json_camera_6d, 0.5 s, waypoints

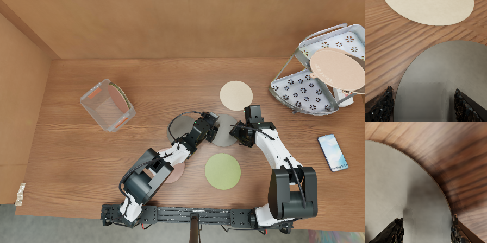R 246 63 922, -15 13 98, 78 62 4, 42. L 142 9 948, 59 -41 70, 78 51 -36, 54. Camera 945, -6 -27 -96
{"right": {"position": [0.246, 0.063, 0.922], "rotation": [0.607, -0.772, 0.189, 0.781, 0.624, 0.037], "gripper": 0.042}, "left": {"position": [0.142, 0.009, 0.948], "rotation": [0.205, -0.761, -0.616, 0.782, 0.506, -0.364], "gripper": 0.054}}

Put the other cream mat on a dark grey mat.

{"right": {"position": [0.251, 0.068, 0.917], "rotation": [0.591, -0.785, 0.184, 0.795, 0.606, 0.029], "gripper": 0.041}, "left": {"position": [0.136, 0.001, 0.942], "rotation": [0.194, -0.750, -0.633, 0.778, 0.511, -0.366], "gripper": 0.053}}
